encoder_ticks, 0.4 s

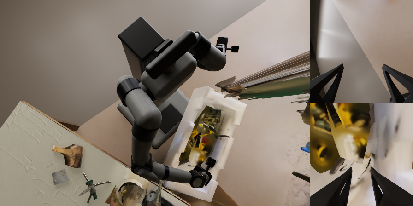R joints -27 31 -50 -78 -30 13 -67, 474 -129 -159, -14 17 -98, 96 25 -9, 43. L joints 33 11 52 -73 -4 27 2, 34 585 -291, -8 63 -77, 61 -58 -54, 89. Torso joints 575. Base. Camera 197 -209 1134, -13 12 -98, 68 73 0
1740,2397,1481,1160,1703,2196,1282,43,2418,2179,2645,1218,2000,2353,2069,89,575,0,0,2048

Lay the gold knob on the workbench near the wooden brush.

1742,2371,1507,1215,1690,2115,1282,44,2418,2179,2645,1218,2000,2353,2069,89,575,0,0,2048
